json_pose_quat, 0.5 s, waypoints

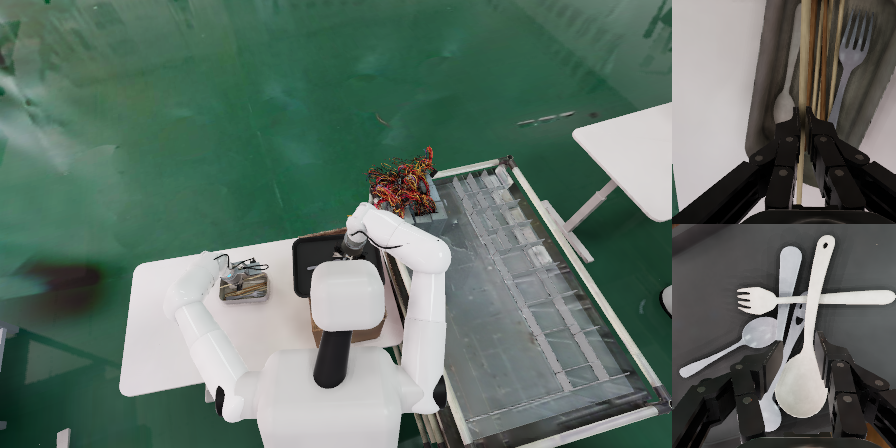R 495 -73 366, 22 7 -97, -33 -93 -14, 26. L 518 389 119, 24 3 -97, -93 -27 -24, 4. Camera -107 -27 1581, 52 0 -85, -3 -100 -2
{"right": {"position": [0.495, -0.073, 0.366], "rotation": [0.055, -0.977, 0.177, -0.101], "gripper": 0.026}, "left": {"position": [0.518, 0.389, 0.119], "rotation": [0.086, -0.791, 0.599, -0.089], "gripper": 0.004}}

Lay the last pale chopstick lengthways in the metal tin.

{"right": {"position": [0.494, -0.074, 0.366], "rotation": [0.054, -0.978, 0.176, -0.102]}, "left": {"position": [0.518, 0.392, 0.098], "rotation": [0.108, -0.776, 0.616, -0.087], "gripper": 0.000}}
